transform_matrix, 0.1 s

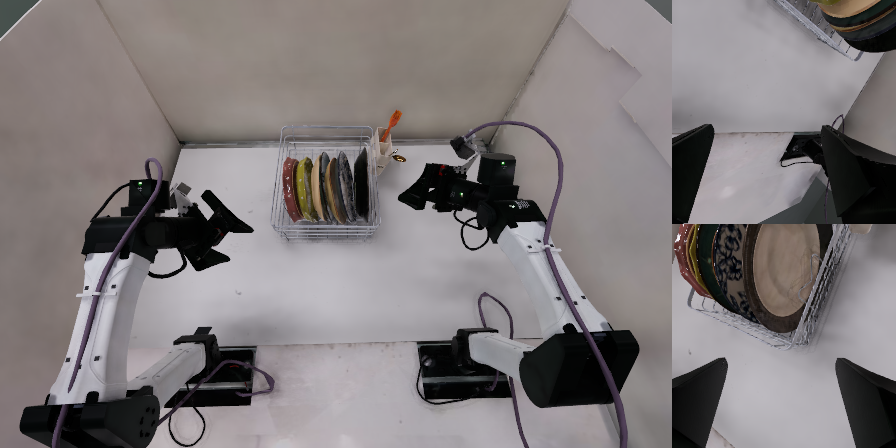R 333 -197 251, 68 57 -46, 35 -80 -49, 90. L 220 220 250, 49 -41 -77, 42 -67 61, 88. Camera -105 8 852, 52 -2 -86, -3 -100 0
right matrix: 0.645 0.346 0.681 0.333 -0.172 -0.803 0.571 -0.197 0.745 -0.485 -0.458 0.251; gripper: 0.090
left matrix: 0.766 0.420 0.486 0.220 0.623 -0.668 -0.406 0.220 0.154 0.614 -0.774 0.250; gripper: 0.088

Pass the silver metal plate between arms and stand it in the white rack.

right matrix: 0.676 0.318 0.664 0.326 -0.177 -0.805 0.566 -0.198 0.715 -0.500 -0.489 0.246
left matrix: 0.766 0.420 0.487 0.221 0.624 -0.669 -0.405 0.220 0.156 0.613 -0.774 0.250
